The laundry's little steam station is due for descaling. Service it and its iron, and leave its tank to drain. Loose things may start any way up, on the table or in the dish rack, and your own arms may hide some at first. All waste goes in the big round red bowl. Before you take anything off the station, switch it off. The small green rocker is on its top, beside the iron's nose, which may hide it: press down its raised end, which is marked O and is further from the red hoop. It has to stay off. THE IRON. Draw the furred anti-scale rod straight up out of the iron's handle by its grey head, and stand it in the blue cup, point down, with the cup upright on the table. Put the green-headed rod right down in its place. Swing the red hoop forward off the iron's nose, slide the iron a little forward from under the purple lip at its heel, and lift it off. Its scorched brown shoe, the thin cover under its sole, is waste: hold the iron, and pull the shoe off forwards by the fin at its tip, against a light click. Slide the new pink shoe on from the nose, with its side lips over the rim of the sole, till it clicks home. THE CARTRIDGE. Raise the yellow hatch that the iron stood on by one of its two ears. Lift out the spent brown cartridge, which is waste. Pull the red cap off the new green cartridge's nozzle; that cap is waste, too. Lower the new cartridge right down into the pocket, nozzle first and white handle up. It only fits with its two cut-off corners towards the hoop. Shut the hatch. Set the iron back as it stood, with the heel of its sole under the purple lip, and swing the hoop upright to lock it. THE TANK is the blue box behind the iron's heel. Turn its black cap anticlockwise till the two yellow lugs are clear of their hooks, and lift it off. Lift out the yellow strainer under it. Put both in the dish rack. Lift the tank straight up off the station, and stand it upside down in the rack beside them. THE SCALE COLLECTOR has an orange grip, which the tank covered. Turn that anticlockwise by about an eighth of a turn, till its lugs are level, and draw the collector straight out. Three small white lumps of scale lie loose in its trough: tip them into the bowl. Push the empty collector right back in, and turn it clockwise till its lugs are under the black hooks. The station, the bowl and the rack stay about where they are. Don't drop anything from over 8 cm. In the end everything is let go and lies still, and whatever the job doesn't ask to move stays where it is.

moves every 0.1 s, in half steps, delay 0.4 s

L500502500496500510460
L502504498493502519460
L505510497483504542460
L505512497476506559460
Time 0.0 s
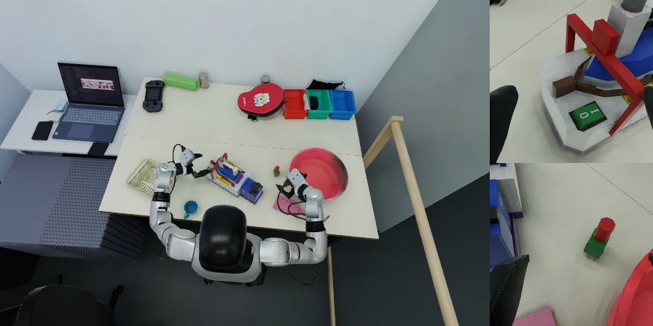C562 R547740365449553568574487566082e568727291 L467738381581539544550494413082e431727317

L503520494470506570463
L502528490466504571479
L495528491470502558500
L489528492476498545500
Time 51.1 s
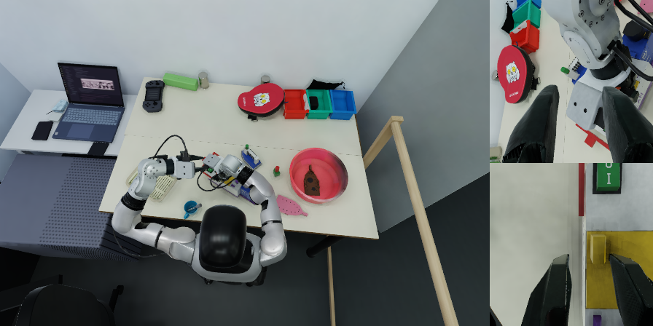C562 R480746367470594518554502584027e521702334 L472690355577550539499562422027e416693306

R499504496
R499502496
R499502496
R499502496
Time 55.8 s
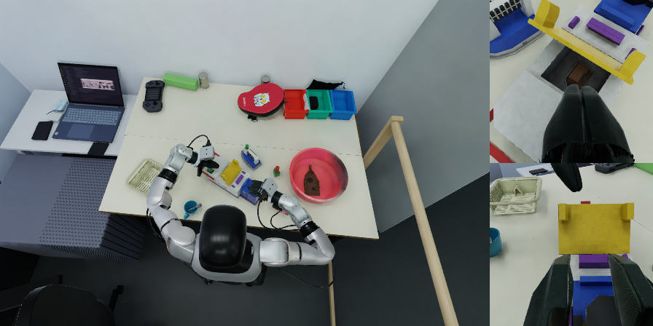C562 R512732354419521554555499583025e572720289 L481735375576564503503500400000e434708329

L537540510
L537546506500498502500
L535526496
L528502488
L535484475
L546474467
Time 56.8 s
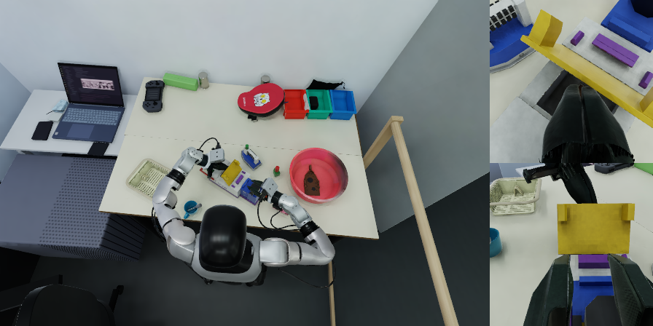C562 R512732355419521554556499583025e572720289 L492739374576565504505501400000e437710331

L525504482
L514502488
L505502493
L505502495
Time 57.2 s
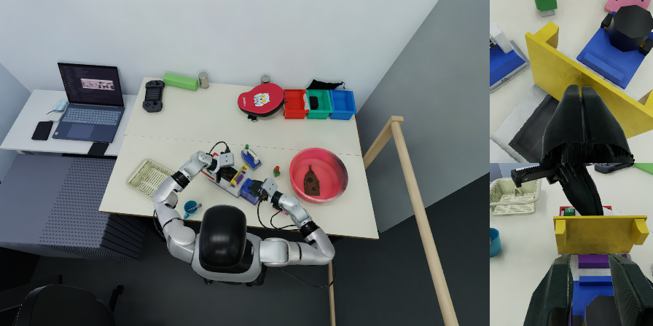C562 R512732355419521554556499583025e572720289 L500737369576565504504501400000e438710332

L505502495
L505502497
hold
hold
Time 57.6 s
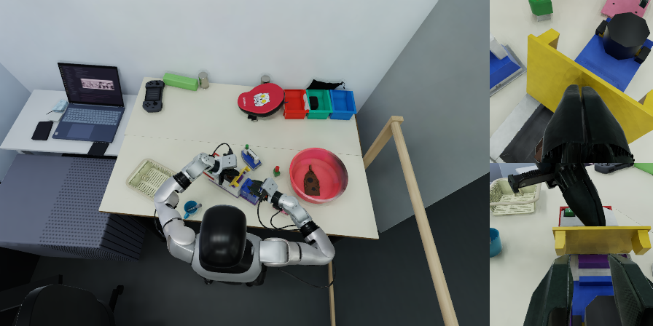C562 R512732355419521554556499583025e572720289 L502737367576565504504501400000e438711332

hold
hold
R493490507495500493505 L487490506
R488480514488500484505 L476480512
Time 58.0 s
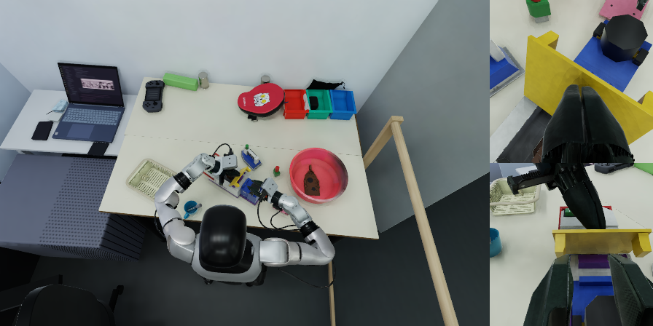C562 R512732355419521554556499583025e572719290 L502737367576564503504500400000e438711332

R470474523475500465500 L461466514500496498500
R459476528463500453500 L453454513503494496500
R452504533449500439500 L438466518506480489500
R454538535438504431500 L427480526509468481500
R461580538434506424500 L399496544513448472500
R465598541436508422500 L381498557518436464500
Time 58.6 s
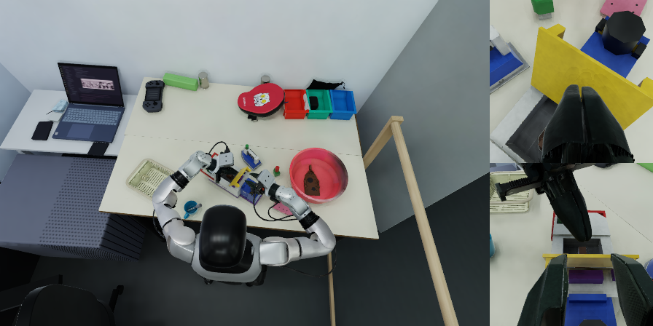C562 R508724360422532554555495583029e571714300 L497735368576565504505500400000e436710330

R481616543445510426500 L374492562520432463500
R492618547459510432500 L380484563524434463500
R513594545474512447500 L406480553521448471500
R512568538486510463500 L424482542518460479500
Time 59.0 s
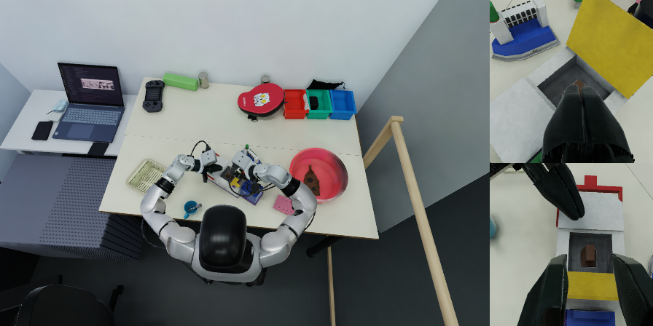C562 R495725366440572536551499586029e554701326 L481735373579557525529501404000e427712322

R519532530495508479500 L457484525510480487500
R517510521502506488500 L478490513505490495500
R518496515505504493500 L493494505
R509494510505500495500 L498494502
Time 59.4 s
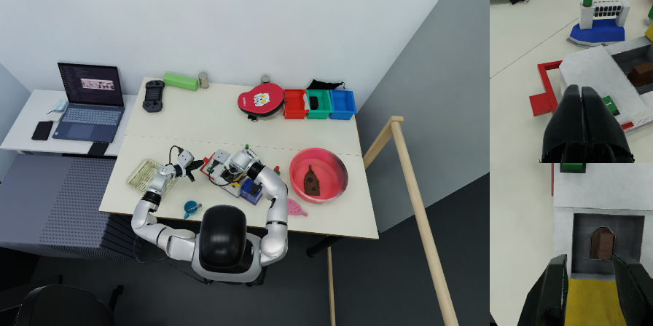C562 R489745371471595514552504585029e529695335 L462736383572537559563500423000e421717311

R509494510505500495500 L498496502
R509496510505500495500 L498496500
R507496507 L498496500
R503498505
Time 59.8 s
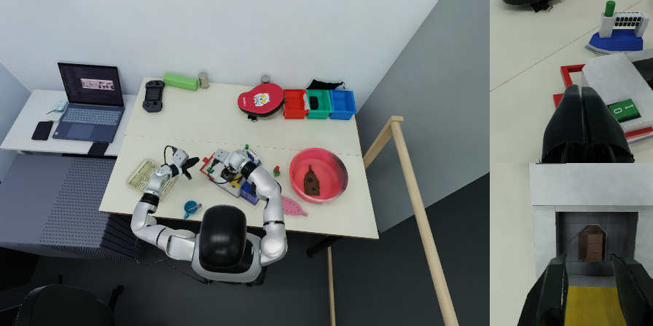C562 R490746372474596513554503584029e525695334 L459735384570534562566500425000e420718310

hold
hold
hold
hold
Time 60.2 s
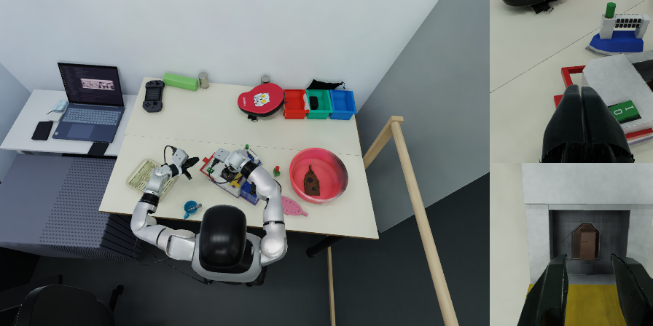C562 R491746373476596515554501584029e524694334 L459735384570534563566500425000e420718310

R498512500500502498500
R498524500
R498540502500504498500
R495546503500506500500
R491542505
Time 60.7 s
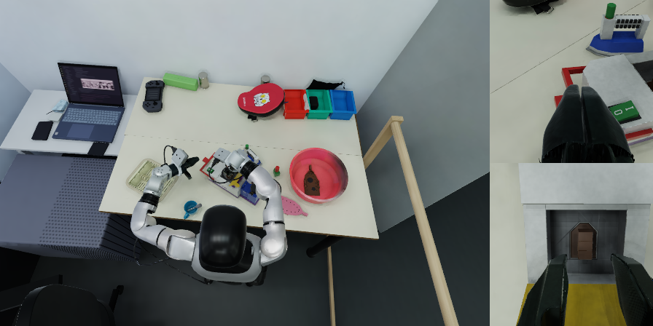C562 R491746374476596515554500584029e524695334 L459734384570534563567500425000e420717310

R493536507
R497522506500500500470
R501512504500500500470
R504506501498500498483
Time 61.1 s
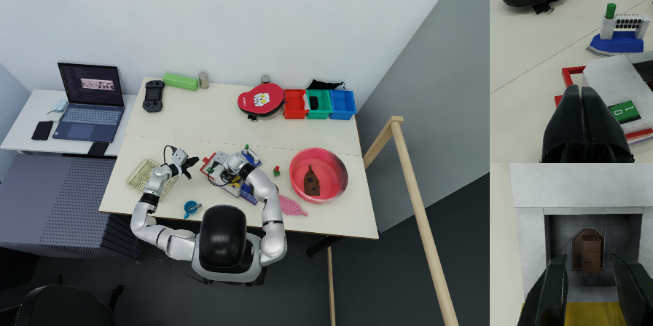C562 R490752374478596515556499583029e522698334 L459734384570534563567500425000e420717310

R502506498498500500489
R503506496498500500489
R503506496498500500489
R503506496
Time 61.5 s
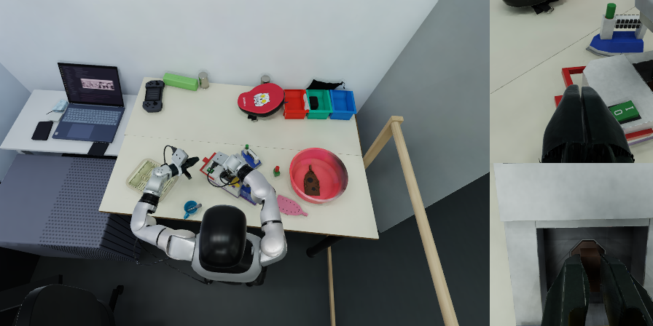C562 R489755375477596516556499583012e521700334 L459734384570534563567500425000e420717310

R503506496
R501504496
R501504496
R502504498
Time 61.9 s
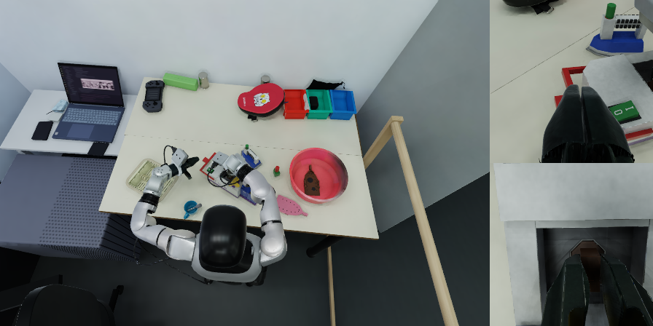C562 R489755375477596516556499583012e520700334 L459734384570534563567500425000e420717310

R500504498
R500504498
R501504496
R501504496
R500504498
R502504498
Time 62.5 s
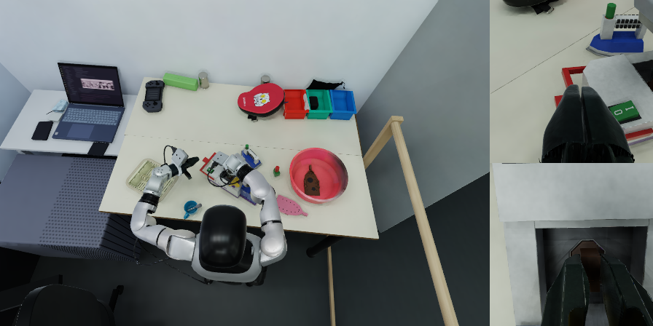C562 R489755375477596516556500583012e520700334 L459734384570534563567500425000e420717310

R501504496
R501504496
R500504498
R502504498
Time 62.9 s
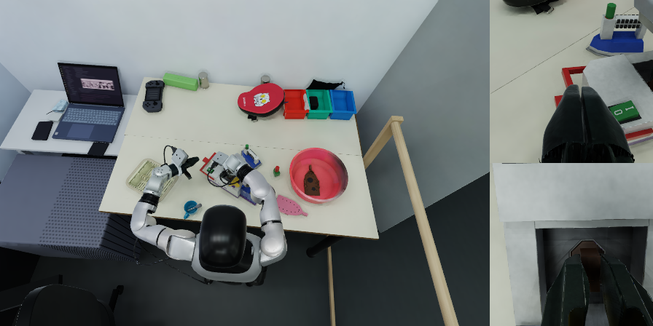C562 R489755375477596516556499583012e520700334 L459734384570534563567500425000e420717310

R502504498
R501504496
R500504498
R500490498
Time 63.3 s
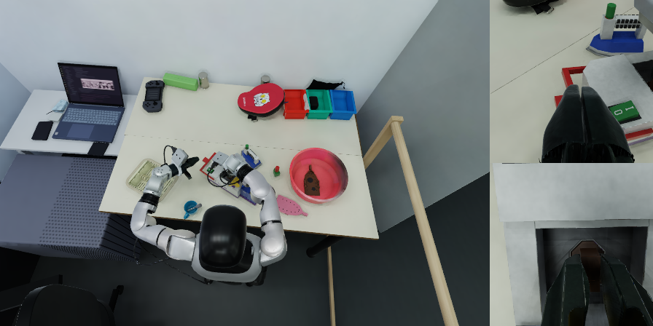C562 R489755375477596516556499583012e520700334 L459734384570534563567500425000e420717310

R500476498
R501462496
R500450500
R502442500
R502440500
R502420502
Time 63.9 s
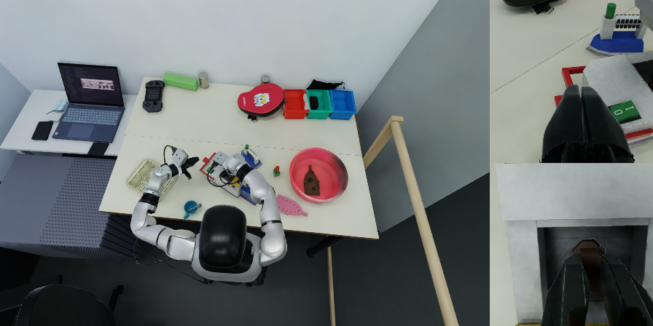C562 R489753375478596516556499583012e520699334 L459734384570534563567500425000e420717310

R497400504
R514404514506504501490
R538420529508508499490
R580432546511514498490
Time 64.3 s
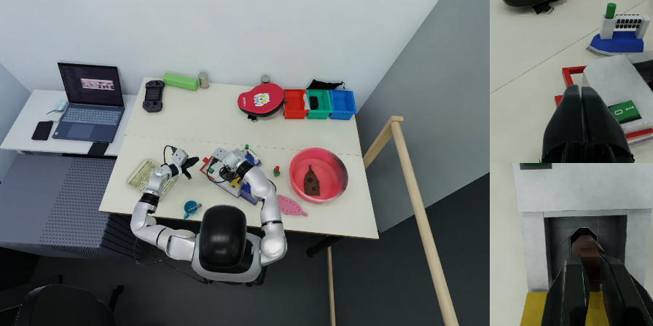C562 R490745374479597515556500583012e520694334 L459734384570534563567500425000e420717310

R612430561517518497490
R642436560523526496490
R650442551523526494490
R653456531523524494490
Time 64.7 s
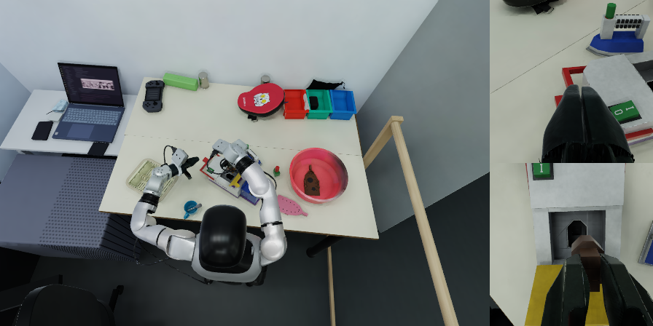C562 R494730377478596516559500581012e522685332 L459734384570534563567500425000e420717310

R645472520523522494490
R656484504525526496490
R639496491523522498490
R636508476523520498490
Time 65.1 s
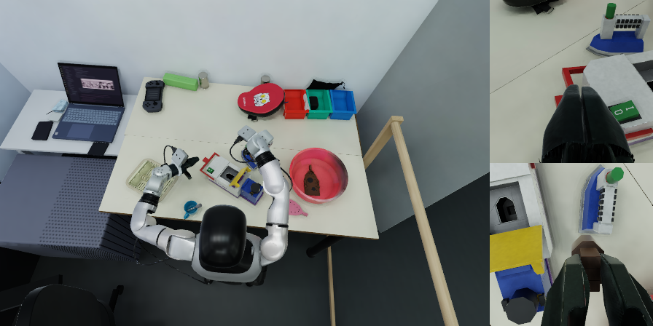C562 R518722385483594529571491570012e533682331 L459734384570534563567500425000e420717310

R619516469525516498490
R604528459525514498490
R602532450524516500490
R565536464522508502490e553536428
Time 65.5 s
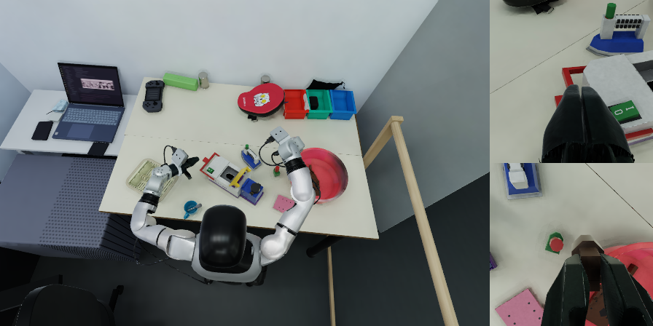C562 R548722385495591542582480554012e553683324 L459734384570534563567500425000e420717310

R534540479520502501490e533532447
R501550506518496501490
R497558518518498501490
R490556521514498502490
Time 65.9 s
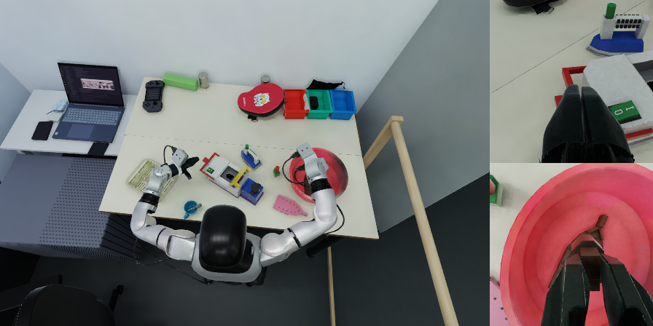C562 R573732374505587549588474538012e568688311 L459734384570534563567500425000e420717310

R492542521513498504490
R497512520512500502490
R499496516508500501490
R500484514508500501490
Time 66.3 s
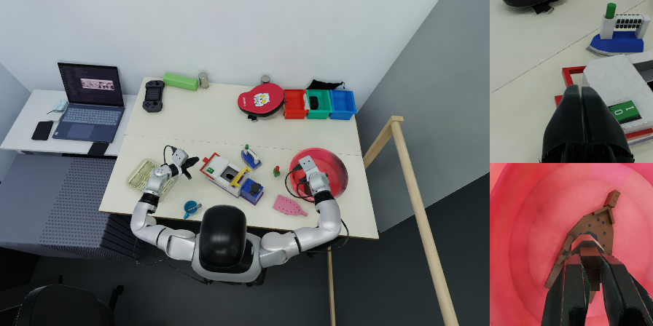C562 R575747370505585552588472538012e572695305 L459734384570534563567500425000e420717310

R500484512506500503490
R500482512508500503490
R500482510506500501490
R498484510506500501490
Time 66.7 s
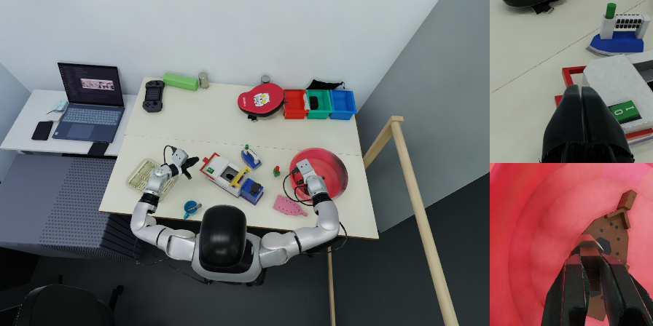C562 R575753371504584554588472538012e572698306 L459734384570534563567500425000e420717310

R499488506
R499494504
R500496502
hold
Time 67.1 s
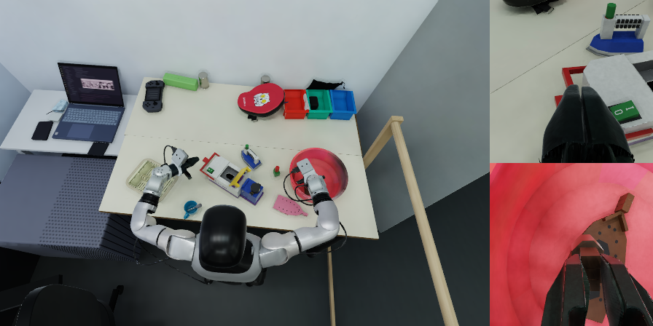C562 R575752372503583555588472537012e572698306 L459734384570534563567500425000e420717310

hold
hold
hold
R500500500500500500516
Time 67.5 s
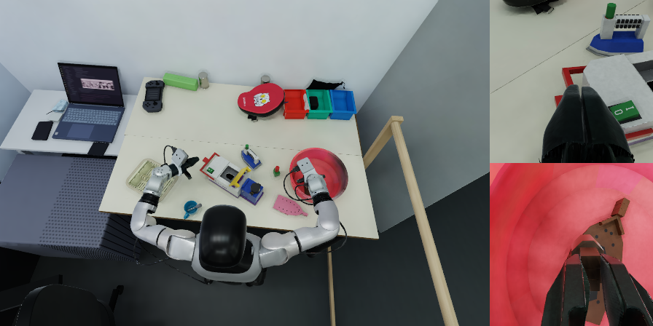C562 R575751373503583556588472537012e572698306 L459734384570534563567500425000e420717310

R500500500500500500516
R500498500500500500513
hold
R499482494
R498464489
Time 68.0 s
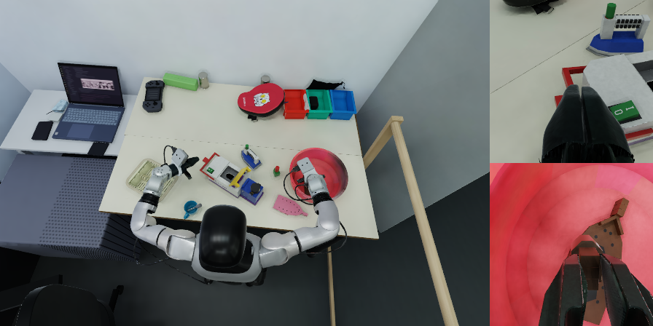C562 R575751373503583556589471537025e572698306 L459734384570534563567500425000e420717310

R481446495495494507517
R459444501488490514517
R420458519472480522510
R394476529459472526500
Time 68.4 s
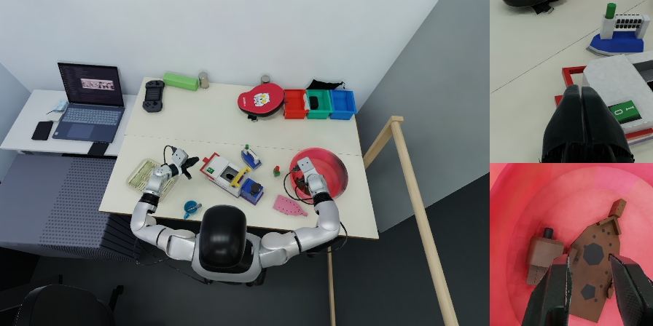C562 R575748373504582556588471536026e572697306 L459734384570534563567500425000e420717310

R388512530449468514500
R406534527450472498500
R440554516462480488500
R473550514479488482500
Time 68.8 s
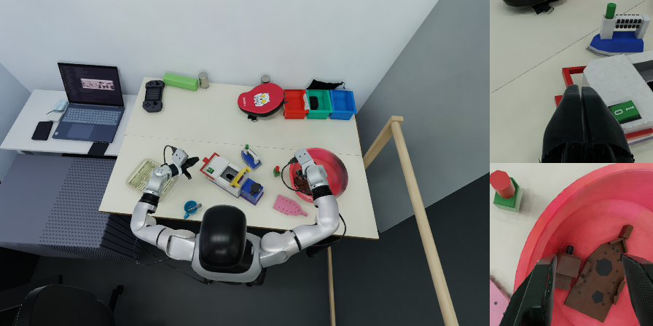C562 R563738376489586550586484548043e568693310 L459734384570534563567500425000e420717310

R509528506490498486500
R508516501495498491500
R514506498497500493500
R509504497499500494500
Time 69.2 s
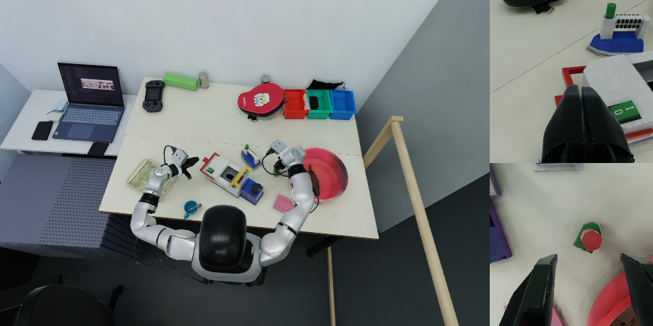C562 R544743381479595523576501565043e553693328 L459734384570534563567500425000e420717310

R507504497499500494500
R507504497
R504504499
R504502499
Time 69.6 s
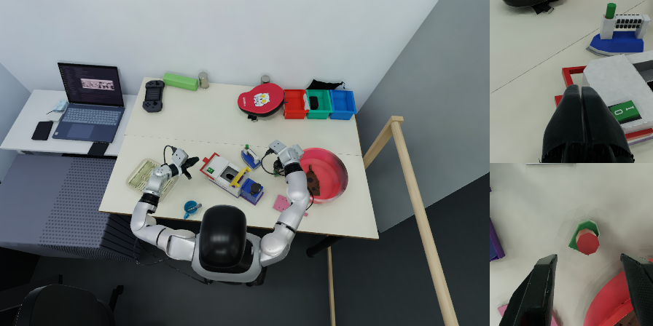C562 R544745382481596521576501565043e550695330 L459734384570534563567500425000e420717310

hold
hold
hold
R500512502
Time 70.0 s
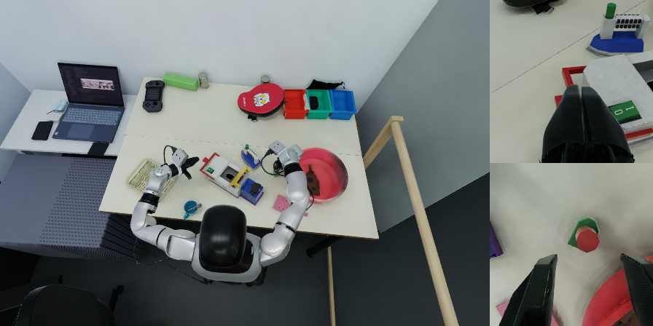C562 R545745381483596520576500565043e550695330 L459734384570534563567500425000e420717310

R499524504
R497538508
R492544511
R492540511
R496532512
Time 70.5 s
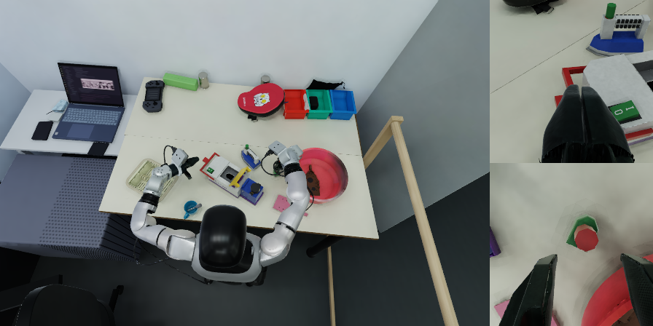C562 R545748381484597520576499565043e549696330 L459734384570534563567500425000e420717310

R499518508502500500464
R497508506502500500464
R500500502500500500477
R500500502500500502488
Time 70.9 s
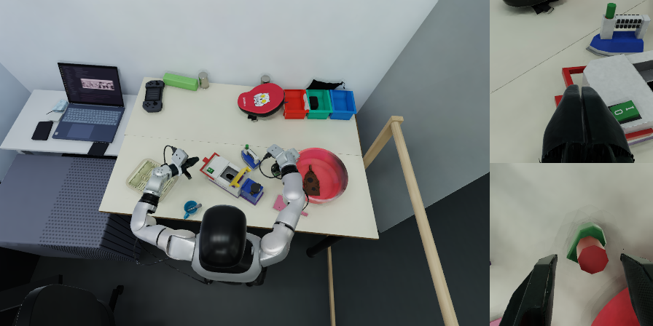C562 R544754382484597519576500566043e547700331 L459734384570534563567500425000e420717310

R500500500500500502488
R500500500500498500488
hold
hold
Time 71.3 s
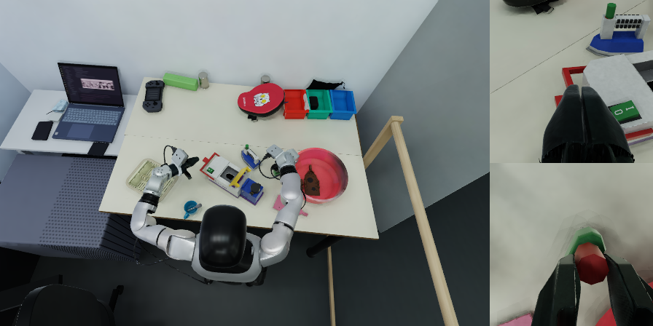C562 R544756383484597520576499565019e546701331 L459734384570534563567500425000e420717310

hold
hold
R500480500 L513492492505508507540
R500462500 L529482487510516514540
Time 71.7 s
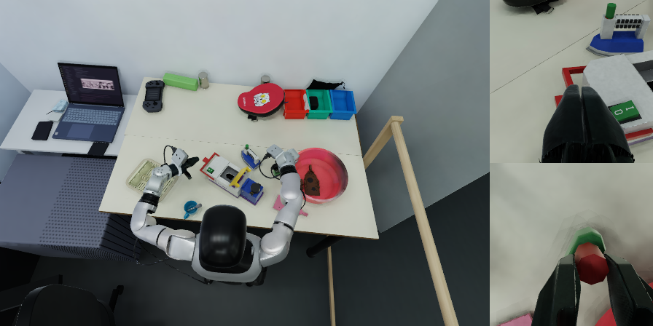C562 R544756383484597520575499566019e545701331 L459734384570534563567500425000e420717310

R496430499502498500490 L560464469521534530539
R492410497504496501490 L586452456528546541520
R478406488516480503490 L605442444534556550507
R457414481525462506490 L612444437535560557500
R427418474538440512490 L607448439535558557500
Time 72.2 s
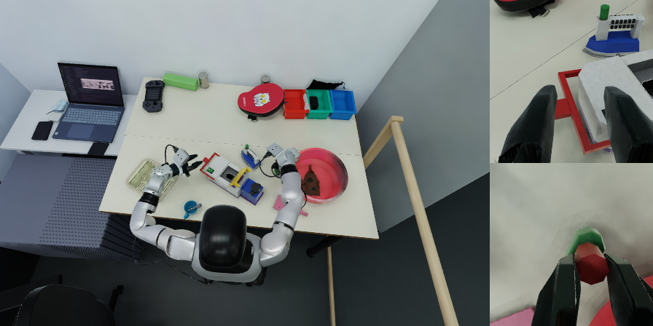C562 R544750383483596520575499566019e548698330 L463731383573535559560509421043e420715311

R401418473548426516490 L597456441532554554500
R385422471554416517490 L572474457521540542500
R391424470556418517490 L549486472515528533500
R394430468558418518490 L522500487505512519500
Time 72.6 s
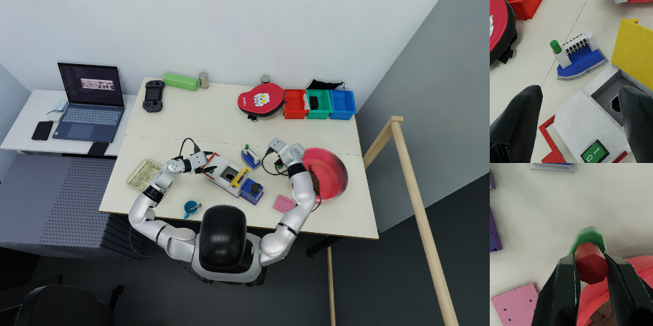C562 R543736381480594528567492574019e555690326 L480719374578545543526539412049e421709316

R398430469560418518490 L509504497501504508500
R402436468562420516490 L500506502
R402440466562420516490e511532494
R410450467558424518490e503538505
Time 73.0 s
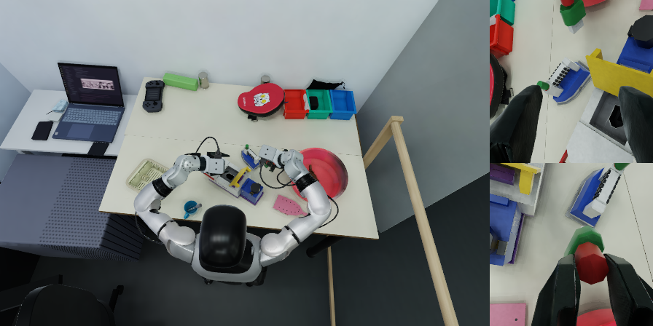C562 R528726376458582539531472591019e564688316 L493712366576557532494555416049e426702324

R416452470558428518490
R437460477546444514490
R456470483535460512490
R477478492521480508490
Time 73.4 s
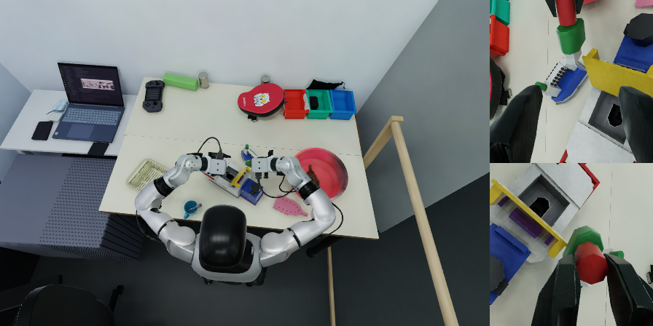C562 R511719369430563535489443581019e567692313 L493713366575559531492554416049e427701324

R488480498511492506490
R494482501505498507490
R496482501503500507490
R496482499503500507490
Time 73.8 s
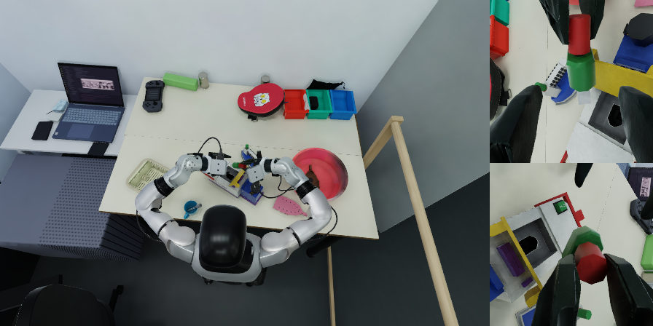C562 R503716366420553526473428563019e567696315 L493713366575559531491555417049e427701324

R496482499503500507490
R496486499503500505490
R496490499
R498496500
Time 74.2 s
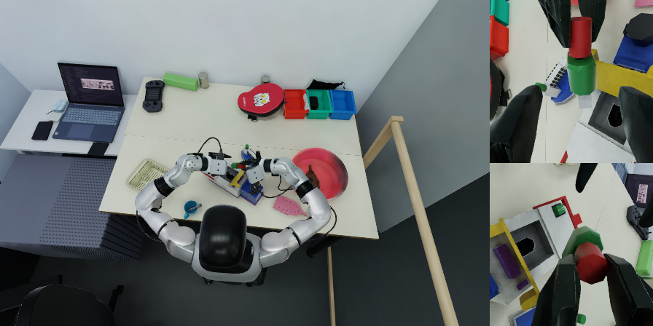C562 R503716366419552526472426561019e566697316 L493713366575559531491555417049e427701324

hold
hold
hold
hold
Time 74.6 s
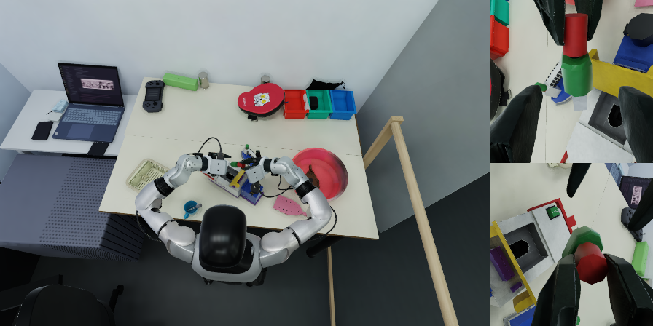C562 R502714366418551527473425560019e566697315 L493713366575559531491555417049e427702325

L510508504496500497500
L517516509491500492500
L526526514489500492500
L527528519491498492500
L528526517495498495500
L526522514
L515514509500498500460
